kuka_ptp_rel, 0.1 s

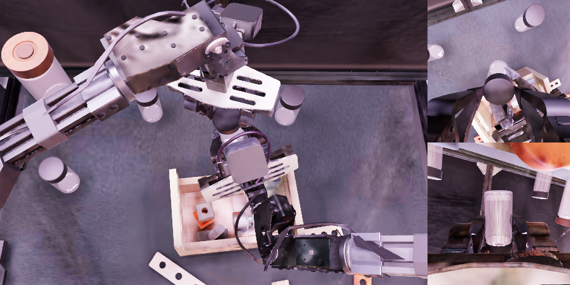R joints -7 23 21 82 -64 -56, 256 -19 149, 93 29 -21, -33 93 -15, 35. L joints 28 35 -45 1 91 -45, 253 -13 194, 8 -13 -99, -32 -94 10, 45. Camera -6 5 752, 36 0 -93, 0 -100 0

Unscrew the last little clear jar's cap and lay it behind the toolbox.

R: PTP_REL {A1 0.00, A2 0.00, A3 0.00, A4 0.12, A5 0.02, A6 0.00}
R: GRIP(0.0)
L: PTP_REL {A1 0.10, A2 -0.43, A3 0.71, A4 -0.10, A5 -0.27, A6 -7.67}
L: GRIP(0.0)
